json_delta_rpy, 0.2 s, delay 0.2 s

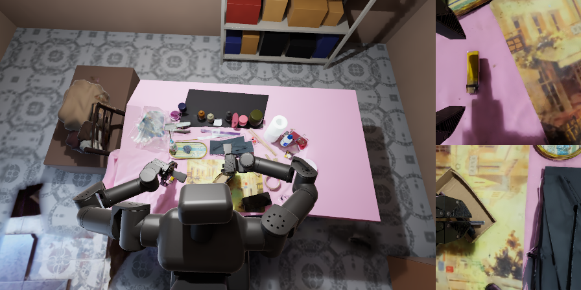R 301 -100 64, 0 0 -100, 12 -99 0, 6. L 268 245 49, 0 0 -100, -94 34 0, 102. Camera 45 -43 1295, 33 2 -94, 6 -100 0

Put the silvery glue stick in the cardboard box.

{"right": {"position": {"x": 1.3, "y": 1.8, "z": -7.6}, "rotation": {"roll": -0.1, "pitch": 0.1, "yaw": 0.5}, "grip": 0.00}}
